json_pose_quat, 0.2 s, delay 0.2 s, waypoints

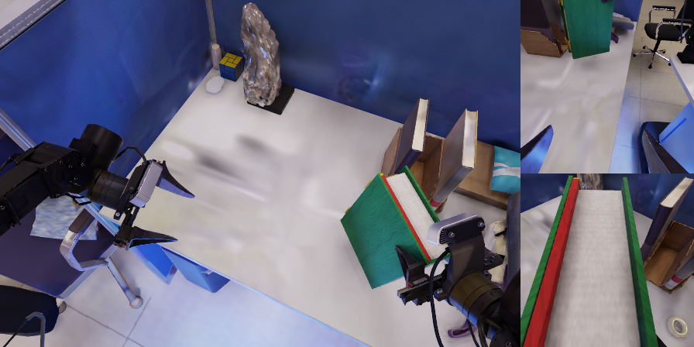R 400 -278 221, 70 47 -54, 54 -84 -3, 56. L 367 125 194, 3 -92 -40, -100 -4 3, 87. Camera 166 -77 747, 50 13 -86, 24 -97 0
{"right": {"position": [0.400, -0.278, 0.221], "rotation": [0.149, -0.842, -0.242, -0.458], "gripper": 0.056}, "left": {"position": [0.367, 0.125, 0.194], "rotation": [0.387, 0.608, -0.575, 0.387], "gripper": 0.087}}

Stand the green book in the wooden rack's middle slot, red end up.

{"right": {"position": [0.415, -0.321, 0.220], "rotation": [0.085, -0.867, -0.165, -0.463], "gripper": 0.015}, "left": {"position": [0.367, 0.125, 0.193], "rotation": [0.386, 0.608, -0.575, 0.387], "gripper": 0.088}}
